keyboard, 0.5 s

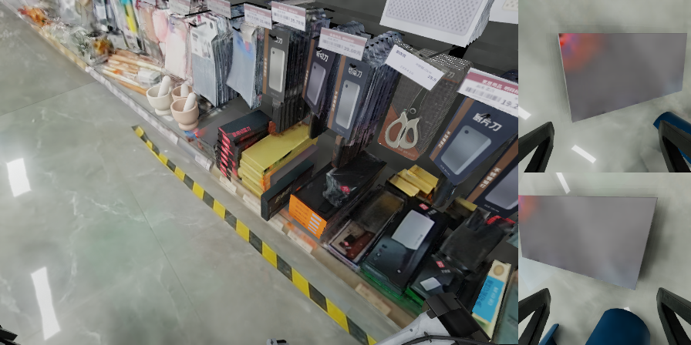R -1 790 55, -41 90 13, 91 39 15, 98. L -183 786 46, 39 89 21, 92 -39 -3, 95. Camera 886, -2 73 68, 100 2 0

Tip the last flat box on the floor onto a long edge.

R> a3 f42 s1 L> d6 f44 s3 e1 l1
